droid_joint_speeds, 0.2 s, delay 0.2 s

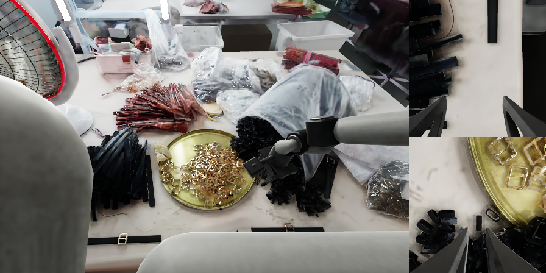R joints -63 50 -89 -102 -3 15 -50, 403 -135 46, -7 15 -99, 90 43 0, 19. L joints -56 95 -87 -85 8 -32 -46, 264 450 102, 1 -33 -94, -100 -2 0, 58. Torso joints 627. Base. Camera 63 63 590, 69 -1 -72, -1 -100 1

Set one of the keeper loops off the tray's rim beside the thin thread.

[0.05, 0.02, 0.05, -0.02, -0.04, 0.00, -0.03, 0.78, 0.00, 0.00, 0.00, 0.00, 0.00, -0.01, -0.01, 0.34, 0.000, 0.000, 0.000, 0.00]
